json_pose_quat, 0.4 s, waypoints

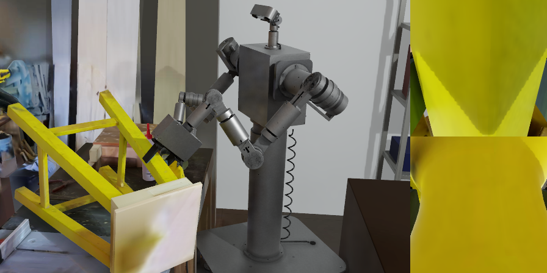R 455 70 135, 34 59 -74, -83 55 5, 69. L 587 341 260, 71 -3 -70, -69 -23 -69, 62. Camera 903 1676 848, -32 -88 -34, -94 34 0
{"right": {"position": [0.455, 0.070, 0.135], "rotation": [0.308, -0.434, 0.825, 0.193], "gripper": 0.069}, "left": {"position": [0.587, 0.341, 0.260], "rotation": [0.230, -0.718, 0.577, -0.312], "gripper": 0.062}}

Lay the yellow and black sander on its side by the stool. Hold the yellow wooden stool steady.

{"right": {"position": [0.453, 0.053, 0.106], "rotation": [0.287, -0.421, 0.849, 0.138], "gripper": 0.028}, "left": {"rotation": [0.231, -0.718, 0.578, -0.312], "gripper": 0.021}}
